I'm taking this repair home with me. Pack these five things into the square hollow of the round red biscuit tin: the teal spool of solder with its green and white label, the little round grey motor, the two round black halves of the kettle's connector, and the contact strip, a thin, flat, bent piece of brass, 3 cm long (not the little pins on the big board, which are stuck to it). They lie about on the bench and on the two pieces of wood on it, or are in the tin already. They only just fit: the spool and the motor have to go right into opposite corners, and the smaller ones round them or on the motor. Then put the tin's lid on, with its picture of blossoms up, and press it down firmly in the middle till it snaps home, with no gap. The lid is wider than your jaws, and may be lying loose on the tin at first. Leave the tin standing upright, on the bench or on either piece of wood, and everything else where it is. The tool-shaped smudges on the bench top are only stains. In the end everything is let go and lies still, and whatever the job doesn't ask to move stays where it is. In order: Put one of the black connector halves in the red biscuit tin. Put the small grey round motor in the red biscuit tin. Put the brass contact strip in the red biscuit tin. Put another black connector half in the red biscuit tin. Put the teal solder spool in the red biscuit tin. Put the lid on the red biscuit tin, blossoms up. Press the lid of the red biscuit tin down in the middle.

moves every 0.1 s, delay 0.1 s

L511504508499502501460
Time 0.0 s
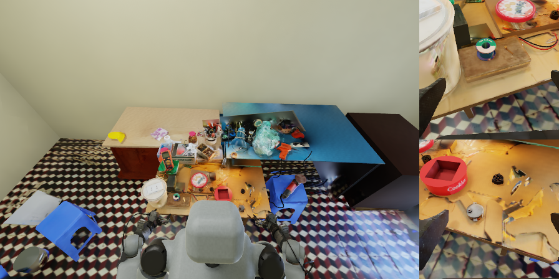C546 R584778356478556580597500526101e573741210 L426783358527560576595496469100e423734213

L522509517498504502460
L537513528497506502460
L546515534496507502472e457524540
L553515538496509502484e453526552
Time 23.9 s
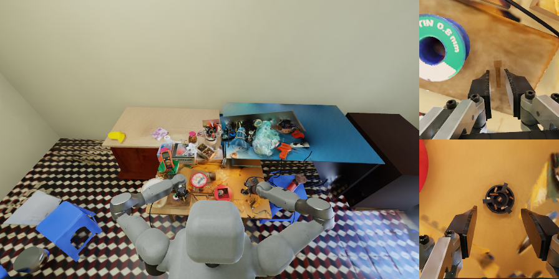C546 R573818412480590538589500546049e631697322 L451820393500600501593500536010e386715336

L502473501
L525475507501498500500
L549486510502496500500
L565495508501495499496e536522530
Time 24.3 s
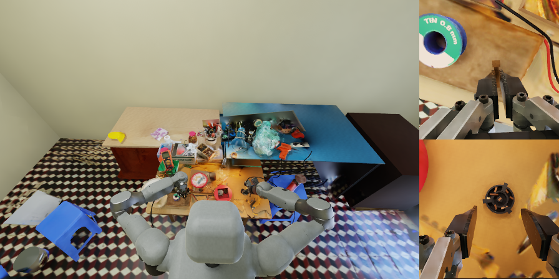C546 R573818412480590538589500546049e631697322 L456813394499600500592501538005e389715338

L562498509500494499496e540523528
L562500510500494499496
L561500509500495500496
L561499509500495500495
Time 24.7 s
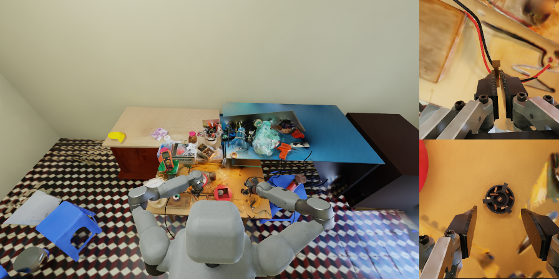C546 R573818412480590538589500546049e631697322 L482812395500600500589500545005e405722350

L561499510500494500495
L560499511500493500495
L559499511501494500496e554512516
L552499511501494500496e549509511
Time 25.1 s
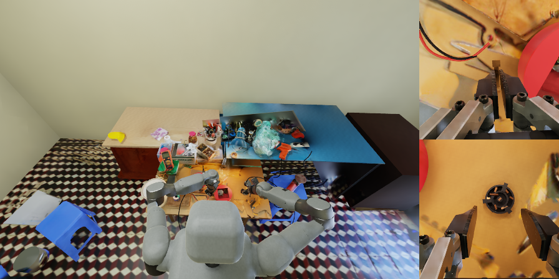C546 R573818412480590538589500546049e631697322 L506812398499600500586500552005e426726358

L548500507500495499496
L533500506500496500495
L523499505500497500495
L510499505
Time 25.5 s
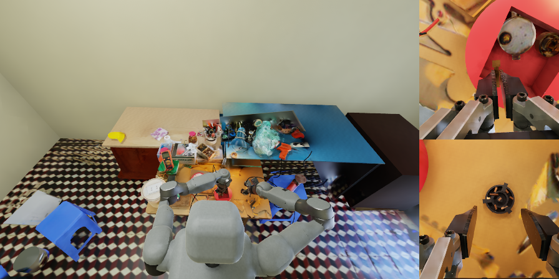C546 R573818412480590538589500546049e631697322 L524812399500600500583500556005e442728361

L503499503
L500499502
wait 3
L500502501
L499505501
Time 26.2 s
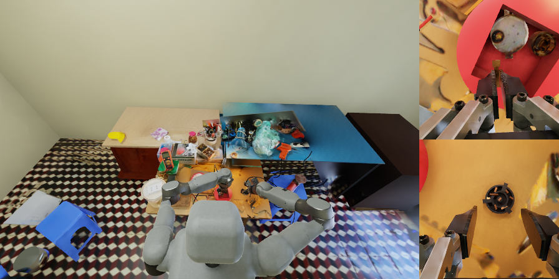C546 R573818412480590538589500546049e631697322 L525812400500600500582500557005e444728361

L499507500500499500495
L499508499
L499508499
L500508499
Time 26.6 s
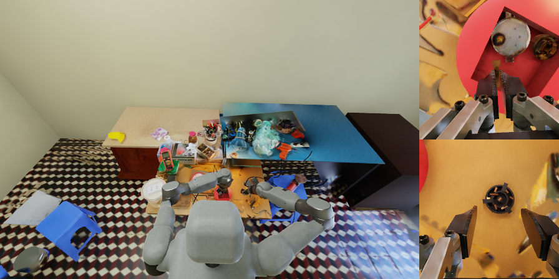C546 R573818412480590538589500546049e631697322 L525814400500600500581500558005e444729361

L500508499
L500509499
L500509499
L501508498
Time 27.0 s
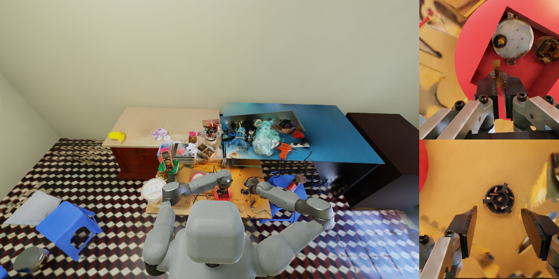C546 R573818412480590538589500546049e631697322 L524816400500600500581500559005e445730360

L501508498
L501508499
L500509499
L501509499
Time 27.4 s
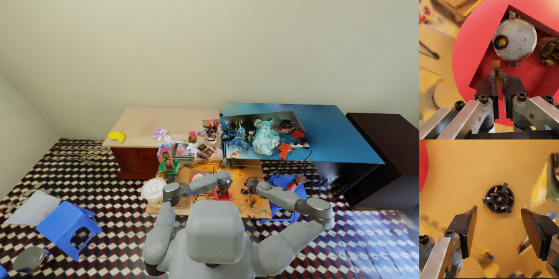C546 R573818412480590538589500546049e631697322 L525819400500600501581500559005e445731360

L501508498
L501508498
L500508498
L500509498
